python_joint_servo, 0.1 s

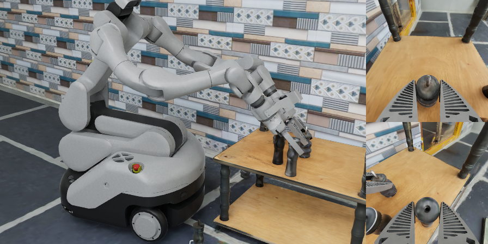R joints 8 -28 -49 -74 65 -62 -13, 752 -84 476, 59 28 -76, 43 -90 0, 63. L joints 3 19 36 -72 -59 58 28, 775 108 440, 68 -13 -72, -20 -98 -1, 57. Base. Camera 871 -1616 1118, -33 88 -34, 93 36 0
right.servo_j([0.142, -0.489, -0.854, -1.290, 1.138, -1.082, -0.219])
right.gripper.move(0.063)
left.servo_j([0.047, 0.327, 0.631, -1.250, -1.023, 1.004, 0.482])
left.gripper.move(0.057)
base.move(0.000, 0.000, 0.000)

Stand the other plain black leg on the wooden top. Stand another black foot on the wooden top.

right.servo_j([0.151, -0.497, -0.868, -1.289, 1.153, -1.073, -0.224])
right.gripper.move(0.022)
left.servo_j([0.043, 0.324, 0.635, -1.247, -1.022, 1.005, 0.478])
left.gripper.move(0.017)
